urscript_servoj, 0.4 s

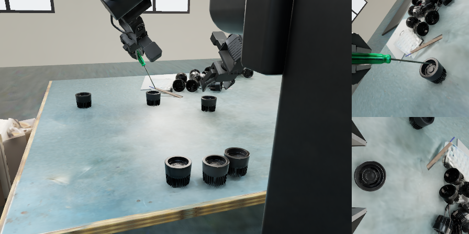R joints -26 -23 39 -73 -53 37 -26, 560 -174 95, 64 7 -77, 10 -99 0, 86. L joints -81 11 -133 -54 -17 15 -9, 689 79 210, 75 -22 -62, -16 85 -49, 17. Camera -419 270 371, 90 -28 -34, -29 -96 1
servoj([-0.4499, -0.4007, 0.6767, -1.2780, -0.9264, 0.6514, -0.4482]) # right
rq_move(48) # right
servoj([-1.4148, 0.1949, -2.3161, -0.9472, -0.2995, 0.2705, -0.1640]) # left
rq_move(214) # left

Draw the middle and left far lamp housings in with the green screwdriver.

rq_move(45) # right
servoj([-1.3870, 0.1726, -2.2833, -0.8470, -0.3428, 0.1949, -0.1585]) # left
rq_move(255) # left
